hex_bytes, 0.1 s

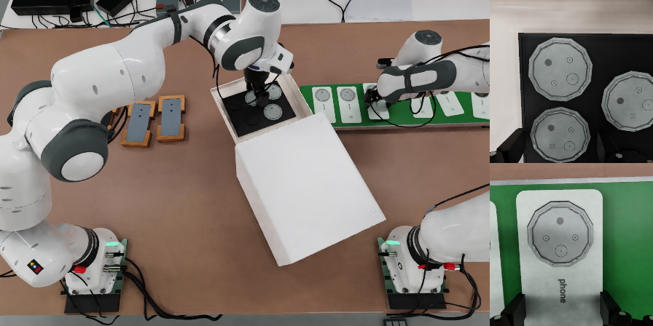R 490 986 598, 0 100 0, 100 0 2, 73. L 16 812 531, -4 100 -3, 38 -1 -92, 72. Camera 1047, -2 94 35, 100 2 0

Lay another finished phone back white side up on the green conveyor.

80080080C8008008004A98047FB80F800800800341
